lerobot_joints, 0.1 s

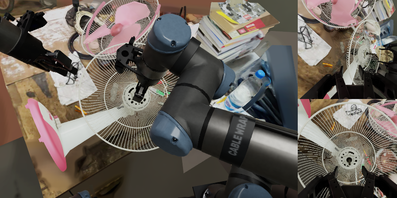R joints -38 -77 -121 -58 82 -11, 405 -62 229, 26 11 -96, 86 -48 18, 72. L joints -72 -84 -107 -88 58 42, 469 171 268, 3 -55 -83, -37 -78 50, 50. Camera 60 3 746, 49 -14 -86, -16 -98 7
{"right_j1.pos": -38.1, "right_j2.pos": -76.8, "right_j3.pos": -120.5, "right_j4.pos": -58.2, "right_j5.pos": 82.2, "right_j6.pos": -11.1, "right_grip.pos": 82, "left_j1.pos": -71.7, "left_j2.pos": -84.4, "left_j3.pos": -107.0, "left_j4.pos": -88.4, "left_j5.pos": 58.2, "left_j6.pos": 42.1, "left_grip.pos": 57}

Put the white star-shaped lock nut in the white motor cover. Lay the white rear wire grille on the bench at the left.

{"right_j1.pos": -39.0, "right_j2.pos": -80.3, "right_j3.pos": -123.3, "right_j4.pos": -51.8, "right_j5.pos": 82.5, "right_j6.pos": -11.8, "right_grip.pos": 82, "left_j1.pos": -74.0, "left_j2.pos": -85.8, "left_j3.pos": -110.8, "left_j4.pos": -82.1, "left_j5.pos": 57.8, "left_j6.pos": 39.0, "left_grip.pos": 57}
